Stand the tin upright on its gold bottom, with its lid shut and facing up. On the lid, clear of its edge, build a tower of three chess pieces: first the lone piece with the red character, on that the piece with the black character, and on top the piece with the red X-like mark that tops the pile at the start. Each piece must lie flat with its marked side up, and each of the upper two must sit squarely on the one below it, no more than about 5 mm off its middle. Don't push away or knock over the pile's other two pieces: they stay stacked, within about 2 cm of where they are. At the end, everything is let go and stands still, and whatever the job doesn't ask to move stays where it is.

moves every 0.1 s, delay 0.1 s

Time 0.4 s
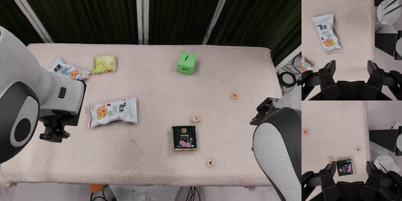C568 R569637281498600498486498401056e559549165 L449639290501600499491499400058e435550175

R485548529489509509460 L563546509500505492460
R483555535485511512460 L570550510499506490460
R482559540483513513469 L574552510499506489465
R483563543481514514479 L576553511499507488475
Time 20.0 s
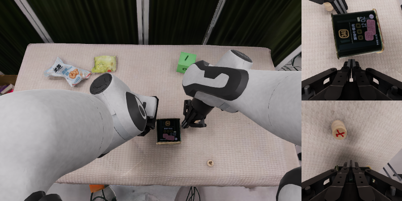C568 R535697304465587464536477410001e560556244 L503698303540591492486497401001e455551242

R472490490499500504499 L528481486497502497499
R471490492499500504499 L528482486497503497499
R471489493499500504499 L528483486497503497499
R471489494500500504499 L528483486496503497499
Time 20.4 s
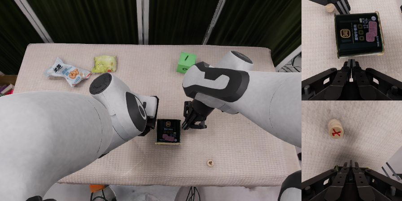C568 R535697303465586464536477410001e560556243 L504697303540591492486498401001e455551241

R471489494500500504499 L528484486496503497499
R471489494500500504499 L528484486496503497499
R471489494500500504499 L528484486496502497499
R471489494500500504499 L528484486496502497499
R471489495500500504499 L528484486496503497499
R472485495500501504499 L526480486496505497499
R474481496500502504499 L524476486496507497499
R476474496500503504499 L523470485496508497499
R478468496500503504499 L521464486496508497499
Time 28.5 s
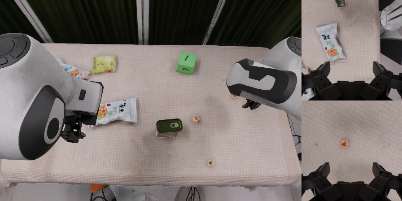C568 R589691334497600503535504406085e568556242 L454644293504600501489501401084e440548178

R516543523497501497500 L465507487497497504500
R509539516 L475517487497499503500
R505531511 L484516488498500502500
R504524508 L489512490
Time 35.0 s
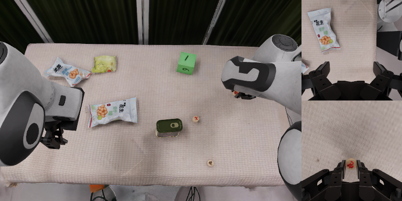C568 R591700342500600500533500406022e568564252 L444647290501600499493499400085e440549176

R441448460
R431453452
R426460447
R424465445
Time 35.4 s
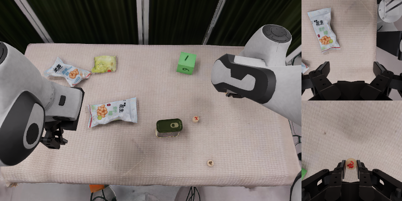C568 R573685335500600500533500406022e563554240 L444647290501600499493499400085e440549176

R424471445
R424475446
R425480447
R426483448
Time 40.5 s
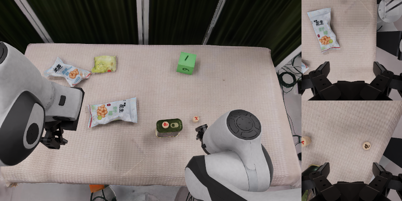C568 R551690278501600500533500406085e562542203 L444647290500600499492499400085e440549176

R526542480
R518541487
R511535493
R507530496
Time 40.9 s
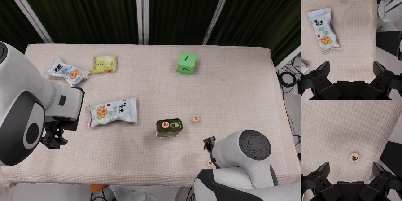C568 R558701272500600501534501406085e562544212 L444647290500600499492499400085e440549176

R505522498
R503514500
R501509501
R500506502
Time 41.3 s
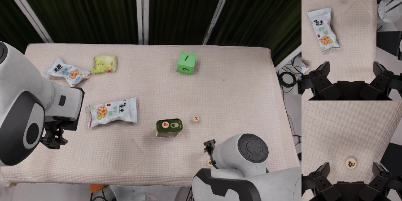C568 R559706271500600500534500406085e561545220 L444647290500600499492499400085e440549176

R500505501
R500505501
R500504500
R500504500
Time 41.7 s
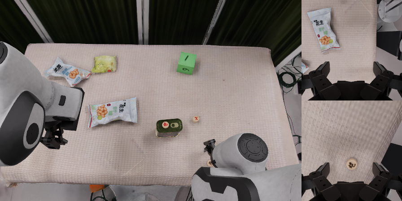C568 R560706271500600500534500406085e560546221 L444647290500600499492499400085e440549176

R499502500
hold
hold
hold
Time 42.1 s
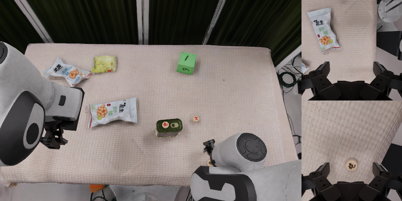C568 R559707271500600500534500406085e560546223 L444647290500600499492499400085e440549176

hold
hold
hold
R501499500500501500460
R501499500500501500460
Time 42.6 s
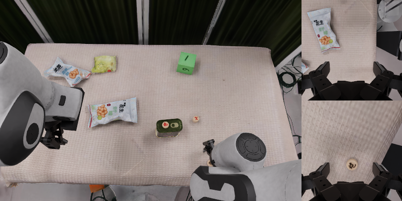C568 R559707271500600500534500406083e560546223 L444647290500600499492499400085e440549176

R501499500500501500460
R501499500500501500460
R501499500500501500460
R500499500500500500460
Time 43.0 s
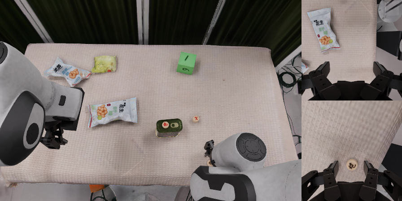C568 R559707271500600500534500406046e560546223 L444647290500600499492499400085e440549176

R500499500500500500460
R499499500500500500469
R499499499500500500478
R499499499500500500478
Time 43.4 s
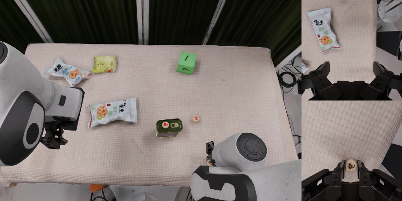C568 R560707272500600500534500406022e560546223 L444647290500600499492499400085e440549176

R499499499500500500478
hold
hold
hold
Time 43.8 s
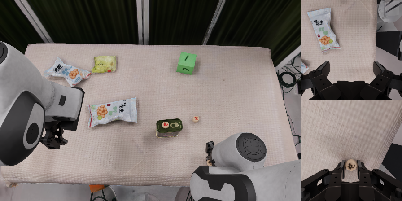C568 R559707272500600500534500406022e560546223 L444647290500600499492499400085e440549176

hold
R500492498
R500484498
R497470500
R493458502
R481446511
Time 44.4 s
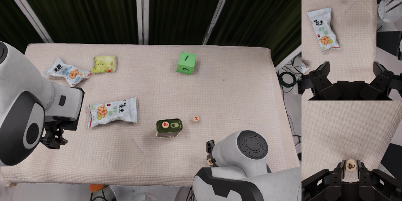C568 R559703272501600499534499406022e562545217 L444647290500600499492499400085e440549176

R470439518
R454440529
R443444536
R435455541
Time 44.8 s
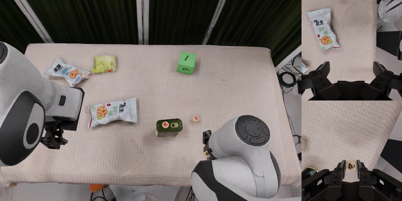C568 R551687278501600501534500406022e564542199 L444647290500600499492499400085e440549176

R431465544
R433477544
R435487543496501500490
R442501540496501500490
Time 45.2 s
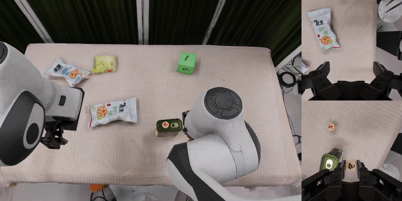C568 R532674290501600504535503406022e562542198 L444647290500600499492499400085e440549176

R447510537495501501490
R460523527495501501490
R472531519495501501490
R482532511496501501490
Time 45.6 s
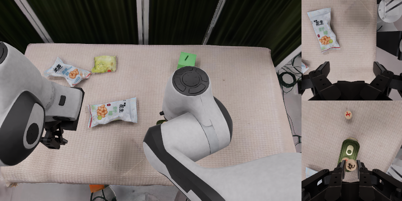C568 R519674300501600503534502406022e557543209 L444647290500600499492499400085e440549176

R488529508497501501490
R490520506
R491513506
R491507506
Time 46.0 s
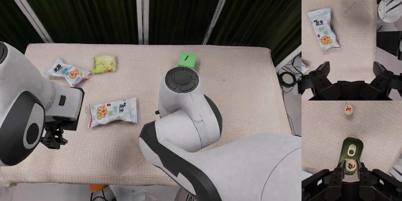C568 R518680301502600500534499406022e554545216 L444647290500600499492499400085e440549176

R491505505
R492505505
R492506504
R493506504
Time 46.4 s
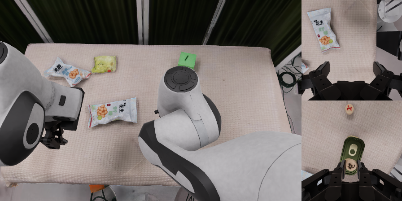C568 R517680301502600500534499406022e554545217 L444647290500600499492499400085e440549176

R496505503
R498503502
R501501502
R502499501
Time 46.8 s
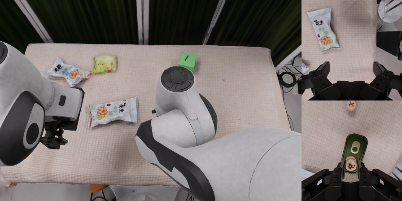C568 R515682302501600499533499406022e553546219 L444647290500600499492499400085e440549176

R502498500
R501498499
hold
hold
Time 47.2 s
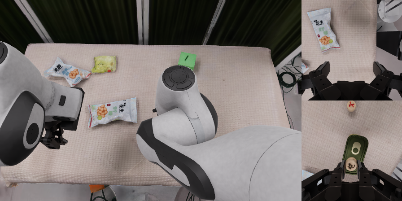C568 R515682302501600499533499406022e553546219 L444647290500600499492499400085e440549176

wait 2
R501499499
R501499499
R501499499
R501499499
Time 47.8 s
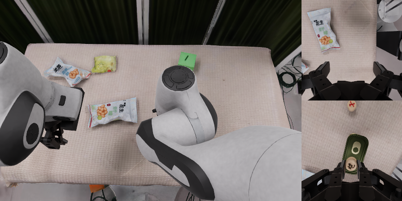C568 R515682302500600500533499406022e553546219 L444647290500600499493499400085e440549176

hold
hold
hold
R501500498
R501500498
R502499499
R502498500
R502499500
R502501500
R502501500
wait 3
R501501500500500500522
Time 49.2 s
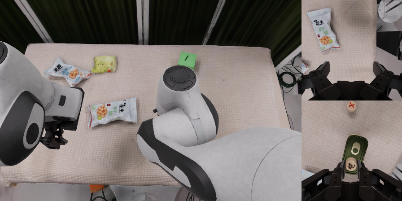C568 R516682302500600500533500406022e553546219 L444647290500600499493499400085e440549176

R501501500500500500522
R500501500500500500522
R500500500500500500513
hold
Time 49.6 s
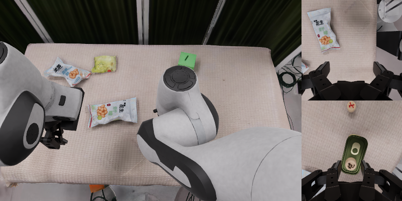C568 R516682302500600500533499406042e553546219 L444647290500600499493499400085e440549176

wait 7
R500493500
R500485500
R507475503500500500540
R515467504500500500540
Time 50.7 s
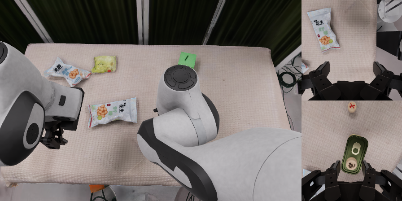C568 R516680302500600500533500406046e554545218 L444647290500600499493499400085e440549176

R534477511499500500537
R550490517499500499528
R562512521499500499518
R566529522498500499509
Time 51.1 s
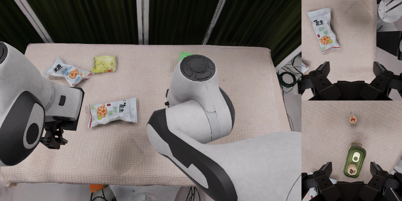C568 R525674306499600501534501406080e556544214 L444647290500600499493499400085e440549176

R558543520
R548552520
R532556516
R521556514
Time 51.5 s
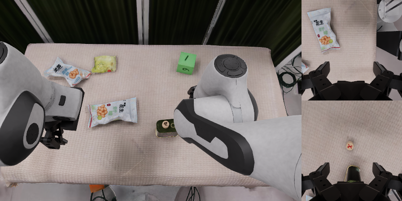C568 R544683311500600500533500406085e558546221 L444647290500600499493499400085e440549176

R509549511
R503543510
R499533510
R498526510
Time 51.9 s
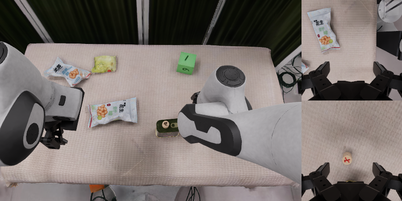C568 R549697311500600500533499406085e557550232 L444647290500600499493499400085e440549176

R498517510
R498511510
R498507509
R498506508
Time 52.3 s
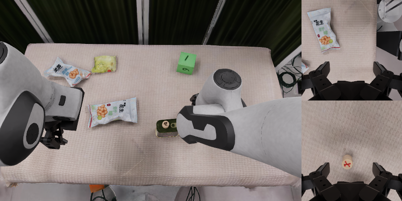C568 R549701312501600499534499406085e556552236 L444647290500600499493499400085e440549176

R498506507
R498506507
R498505506
R498504505
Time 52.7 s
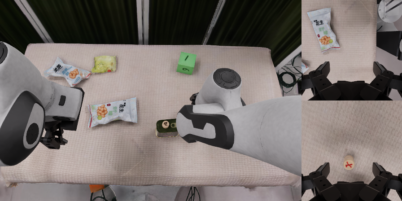C568 R549701313501600500534500406085e556553237 L444647290500600499493499400085e440549176

R498503503
R498501501
hold
R499499499
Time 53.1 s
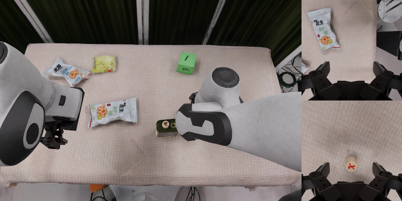C568 R548702314500600500534499406085e556554239 L444647290500600499493499400085e440549176

R499498499
R500498499
R500498499
R500498499
R500498499
R500498499
R500498499
R500498499
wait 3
R500500498
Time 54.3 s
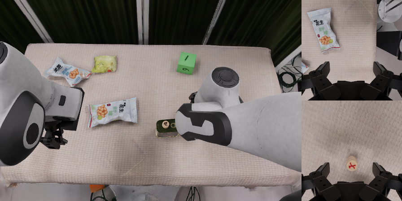C568 R548702314500600500534500406085e556553239 L444647290500600499493499400085e440549176

R500500498
R500500497
R500500497
R500500498500500500460
R500500499500500500460
R500500499500500500460
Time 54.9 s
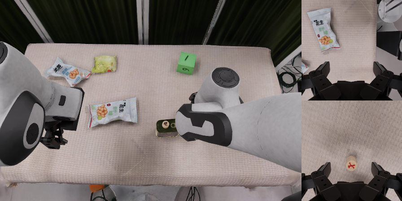C568 R548702314500600500534500406075e556553238 L444647290500600499493499400085e440549176

R500500500500500500460
R500500500500500500460
R500500500500500500460
R500500500500500500460
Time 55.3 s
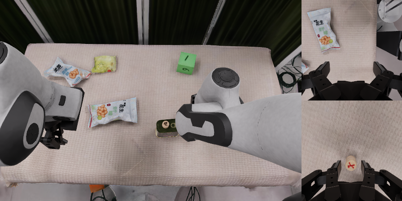C568 R548702314500600500534500406036e556553238 L444647290500600499493499400085e440549176

R500500500500500500469
R500500500500500500478
R500501500500500500478
R500500500500500500478
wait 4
R500493500
R500486500
R496473498
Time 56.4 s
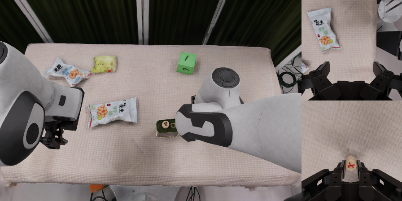C568 R548701314500600500534500406022e556553237 L444647290500600499493499400085e440549176

R492463495
R479453489
R468447484
R455446478
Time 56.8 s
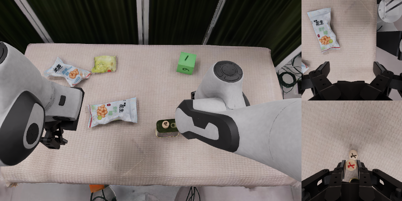C568 R545692314499600500534501406022e557549231 L444647290500600499493499400085e440549176

R448447473
R447455472
R449463473
R456477476
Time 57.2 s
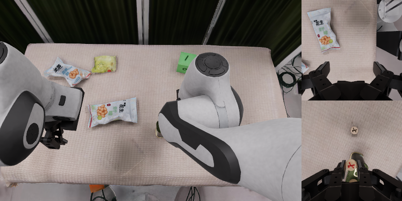C568 R529677309499600501535501406022e556545218 L444647290500600499493499400085e440549176

R461488478
R475505484
R487517490
R496521495
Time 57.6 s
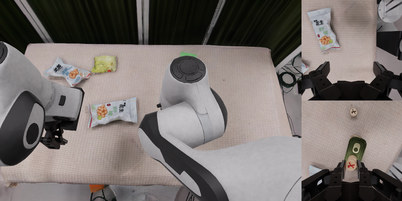C568 R517673303499600501535501406022e555544212 L444647290500600499493499400085e440549176

R499521501
R499517503
R499512504
R499508505
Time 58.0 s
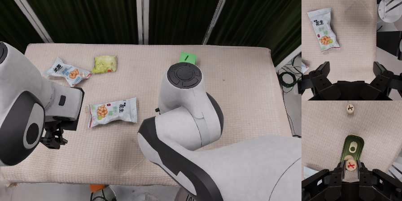C568 R516677301499600499534499406022e554544214 L444647290500600499493499400085e440549176

R499505505
R499504505
R499504504
R499503504
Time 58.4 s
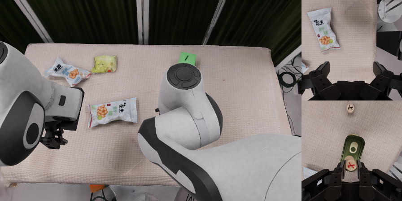C568 R516678301499600500534500406022e554545215 L444647290500600499493499400085e440549176

R499502503
R499500503
R500499503
R500499502
